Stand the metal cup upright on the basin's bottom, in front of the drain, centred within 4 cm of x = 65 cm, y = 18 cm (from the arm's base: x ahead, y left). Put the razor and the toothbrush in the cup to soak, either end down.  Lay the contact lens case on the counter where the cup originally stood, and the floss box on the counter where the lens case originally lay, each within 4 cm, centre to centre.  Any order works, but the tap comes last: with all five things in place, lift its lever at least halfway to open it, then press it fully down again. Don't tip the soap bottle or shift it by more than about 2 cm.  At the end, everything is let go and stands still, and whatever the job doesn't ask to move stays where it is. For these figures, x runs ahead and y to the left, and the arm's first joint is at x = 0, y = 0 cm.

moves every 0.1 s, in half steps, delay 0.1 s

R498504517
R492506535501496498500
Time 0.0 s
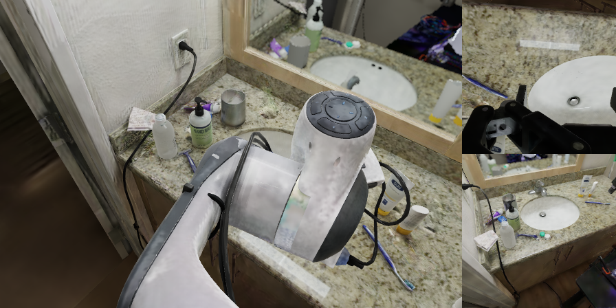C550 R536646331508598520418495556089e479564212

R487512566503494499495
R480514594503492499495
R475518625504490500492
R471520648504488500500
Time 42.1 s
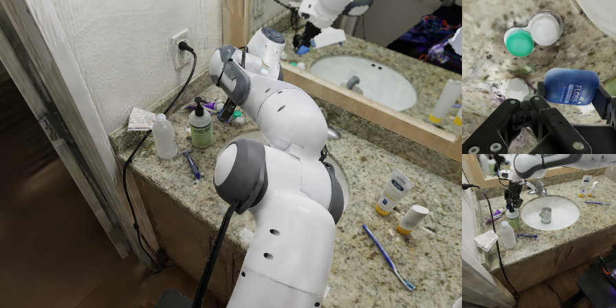C550 R492694454462591514472503404054e520613326

hold
hold
R514500492501504498490
R527498480501510498490
R542494464499514497490
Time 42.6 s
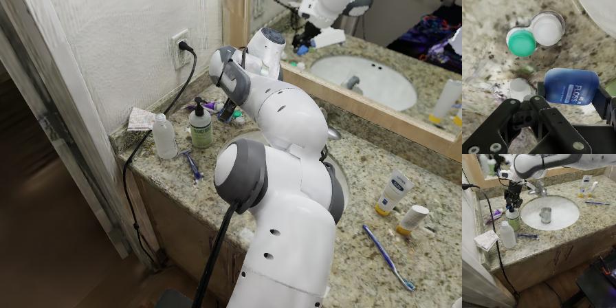C550 R493694455462591516470504405054e521611325

R552488446496518498490
R552482430495520497490
R549478419494522494490
R538478402494526494490
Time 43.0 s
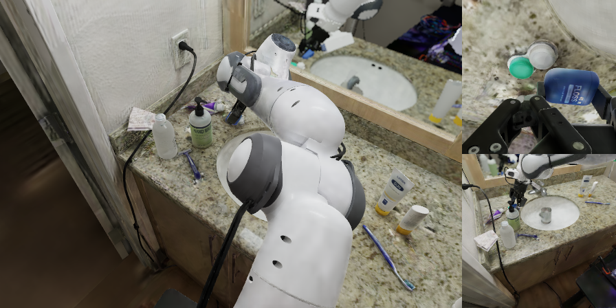C550 R502694450464591519460504408054e526603321

R527478387494530494490
R507480362494534494490
R490482342494538494490
R470482326497540494490
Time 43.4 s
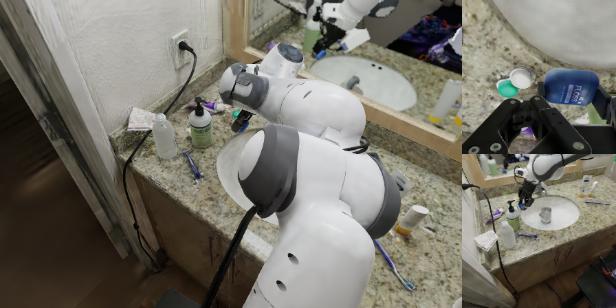C550 R505692439467591524447503415054e529590313

R457482317497542494490
R449486315497546494490
R447486318498548495490
R444492335499542493490
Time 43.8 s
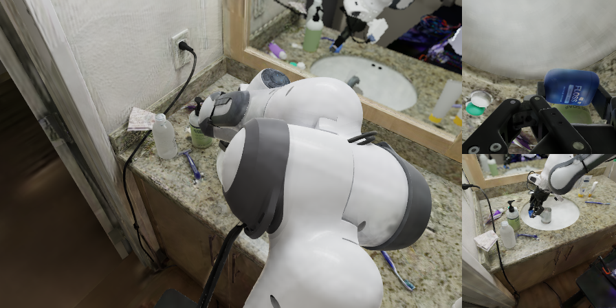C550 R496692415473591531427501432054e522572298

R445494351501534494490
R445500379501528494490
R444504401502524496490
R448510428504522497490
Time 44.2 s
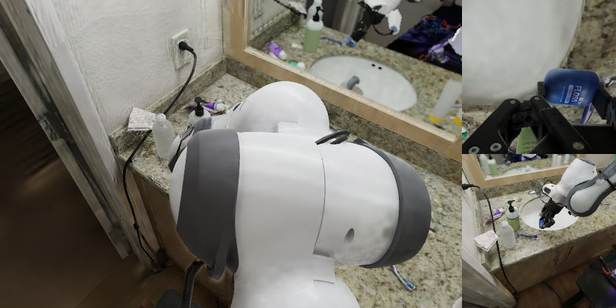C550 R489695395480592534416502446054e513563290

R453514449504520497490
R464520469504512497490
R473522483503506499490
R482522495
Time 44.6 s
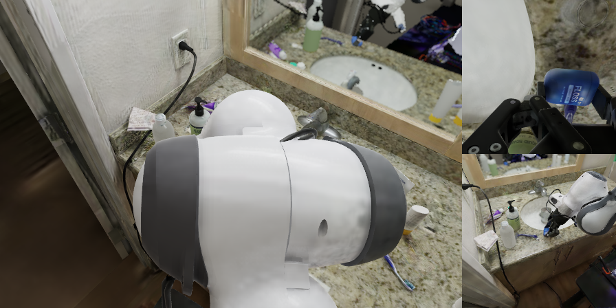C550 R484699388483592537411503454054e508562288

R486526504
R485522510
R482516513
R479508514
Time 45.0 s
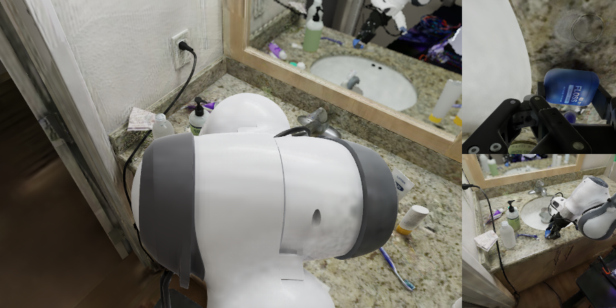C550 R484702386485592537411503455054e508562290

R478504515
R478500515503494499515
R481500517500494500515
R487500516500496500515
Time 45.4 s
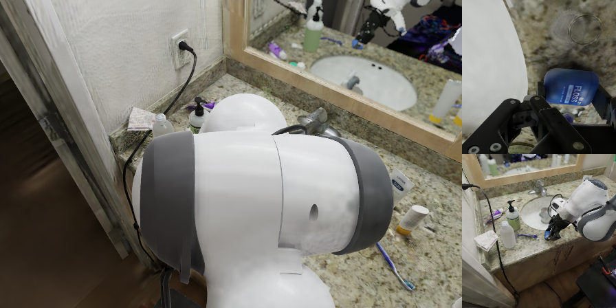C550 R482703386484591538411504454060e507563291

R494500511500498500509
R500502504
hold
hold
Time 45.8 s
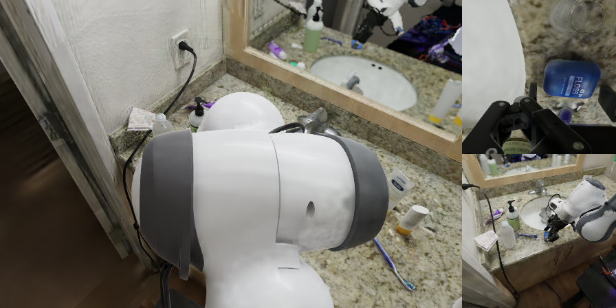C550 R482703388484591538412504453069e507564292

hold
hold
hold
hold
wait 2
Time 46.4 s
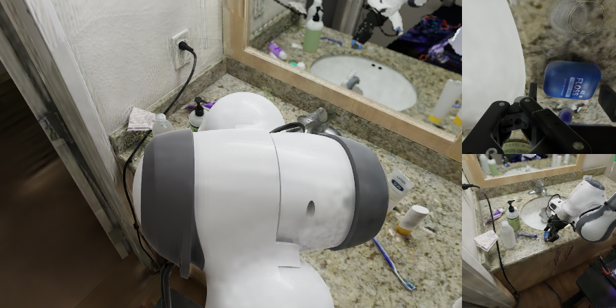C550 R482703388484591538412504453069e507564292

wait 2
R501482498
R502466496
R499446497
R498430499
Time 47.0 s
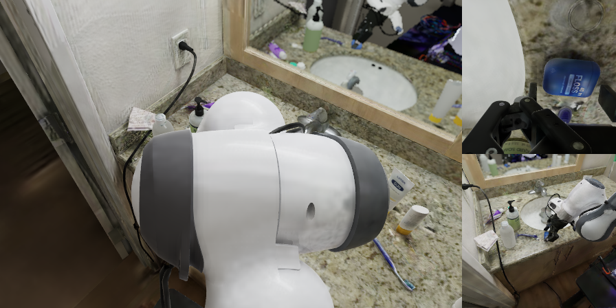C550 R481702388484591537412503453069e507563291

R492432511508502507480
R483440523516502513480
R478460527516500516471
R483476532519500515480
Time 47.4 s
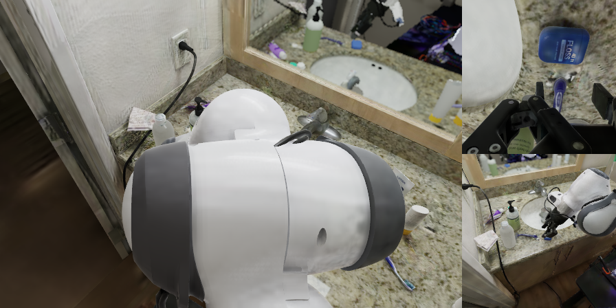C550 R478691391480589541411501454047e508561286

R490490526515500510489
R494500519512498507500
R500500513509498505500
R500498512508498502500
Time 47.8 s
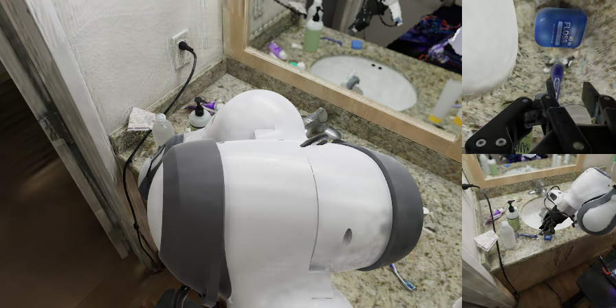C550 R476691393476587544411499454036e512561287

R503496511508498502500
R503496511507498499500
R503498506506498501500
R503500504
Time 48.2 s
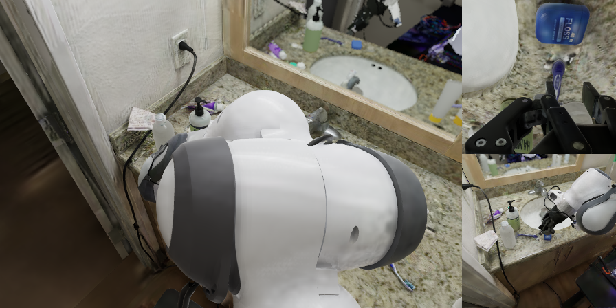C550 R476690394476585546411499454036e513562287

hold
hold
hold
hold
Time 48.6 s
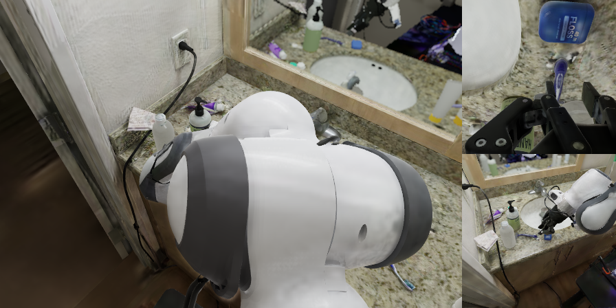C550 R476690394475585547411499454036e515563288

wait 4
R498514508
R494530515499502497500
R491544525
R483552532500502500500
R482550533
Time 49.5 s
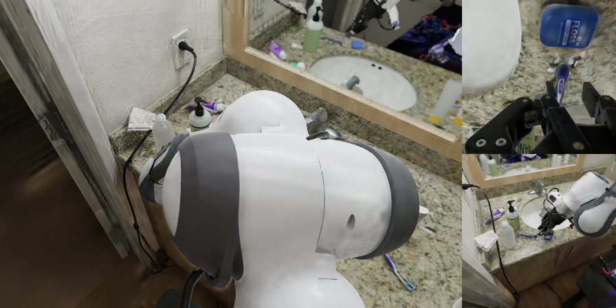C550 R476694396476585547411501454036e513565292

R486548534
R490544531
R491540529
R491530525
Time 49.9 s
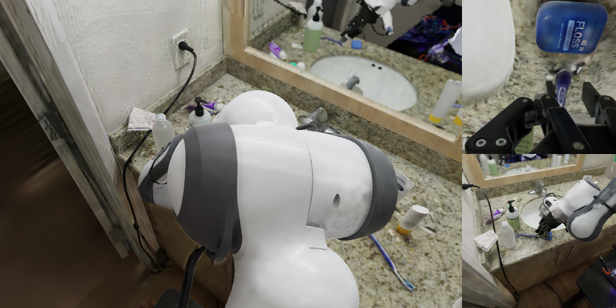C550 R474699398476585547411500455036e513568298

R494520519
R496514516
R498510512
R499508511
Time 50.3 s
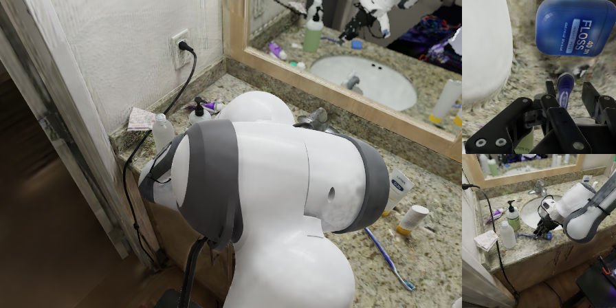C550 R473702400475585547411499455036e513571300

R498508508
R498508508501500498464
R498506508500500500464
R499504506500500500468
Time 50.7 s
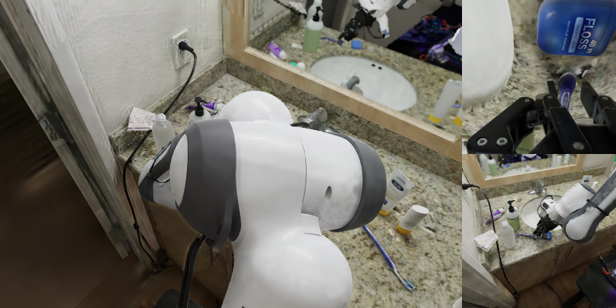C550 R473702401476585547411500455028e513571301

R501502503500500500477
R502502501500500500482
R501502498498500499482
R501502498498500499482
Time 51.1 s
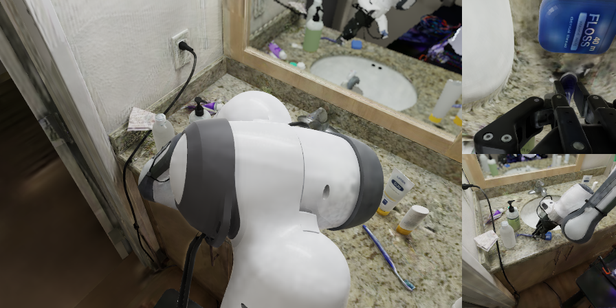C550 R473703402476585548411500455018e512571302

hold
R500502496
R501502494
R501502494
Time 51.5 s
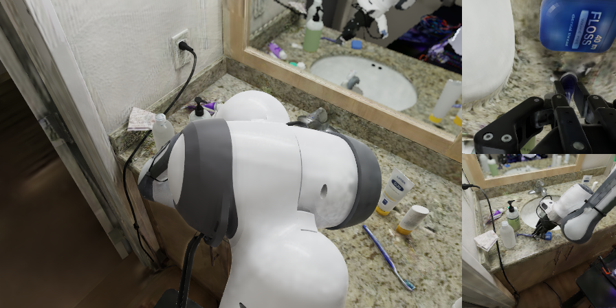C550 R473703402476585548411500455018e513571301

R510482485
R520462477
R529442468
R535424457
R529436459
R520456463
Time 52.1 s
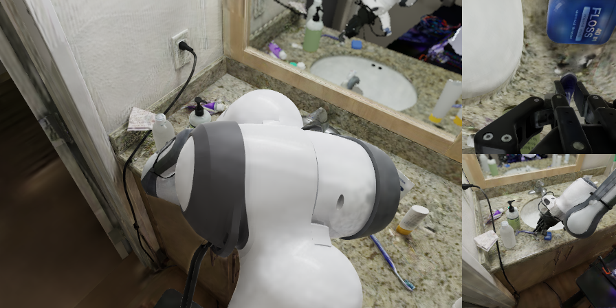C550 R476697401475584548410499456018e515569298

R510476469
R502486476
R502488480
R504488484
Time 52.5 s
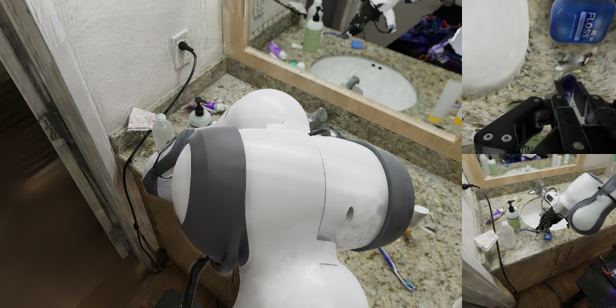C550 R477694399476585547411499455018e515566293

R505488487
R505490491
R503494495
hold
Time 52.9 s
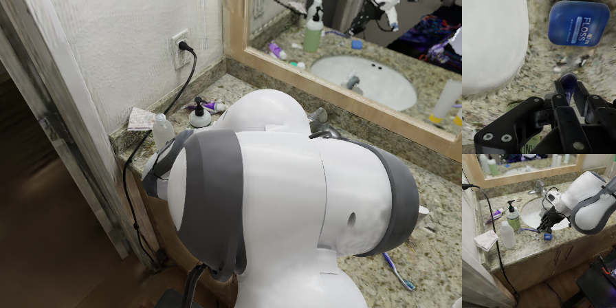C550 R478693397476585547411500454018e514564291

hold
hold
R496500503
R498500504
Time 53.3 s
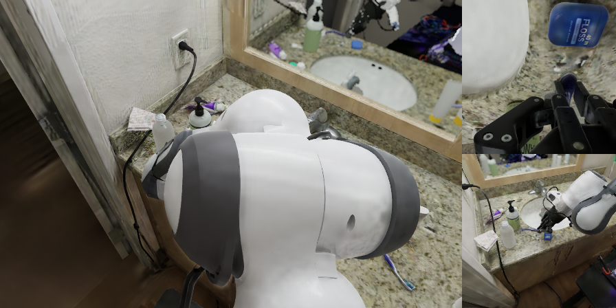C550 R478693396476585547411501454018e514564291

hold
hold
hold
hold
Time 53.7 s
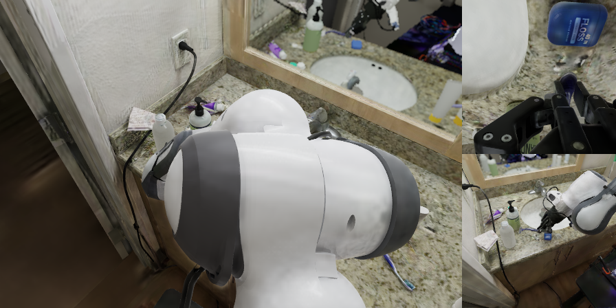C550 R478693397476585547411500455018e514564291

hold
R510498503502494492490
R523492504504488484490
R543488505505482471490
R556480506506474460490
R561472508507470454490
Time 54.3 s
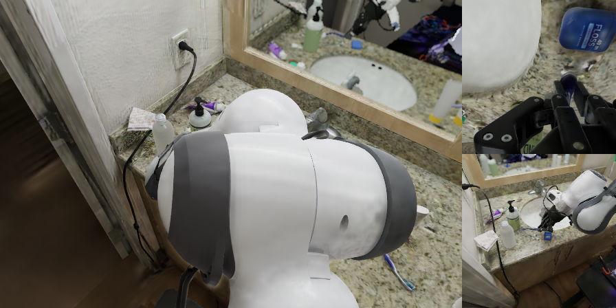C550 R483693397482587546414509449018e510563290

R564466512505468453490
R569466515505466453490
R572468519503466454490
R577474522501466453490
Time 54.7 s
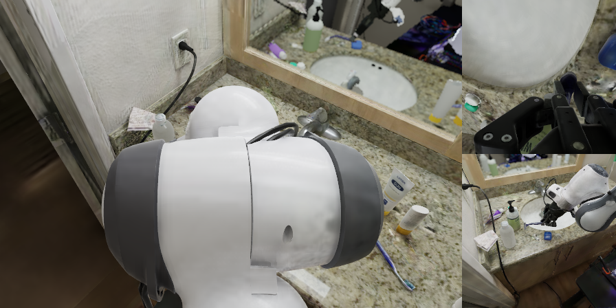C550 R494689398496588547427529438018e502560287

R580478525500468454490
R565484527497468455490
R552488526497468455490
R540492527495468454490
